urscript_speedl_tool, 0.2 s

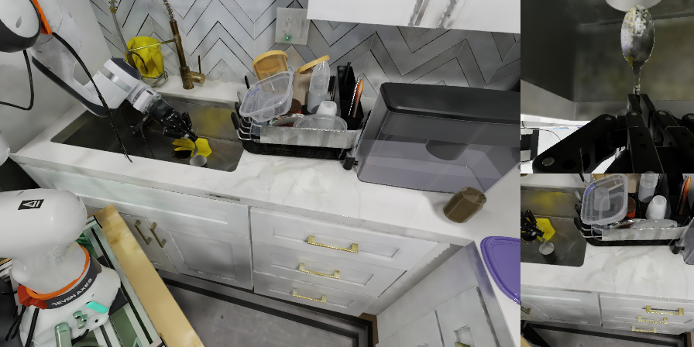R -238 564 696, 75 56 -34, 41 0 91, 7. Camera 782, 0 73 68, 100 0 0

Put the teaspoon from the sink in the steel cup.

speedl(in_tool([0.000, 0.007, 0.025, 0.01, -0.10, 0.01]), a=5)
rq_move(254)
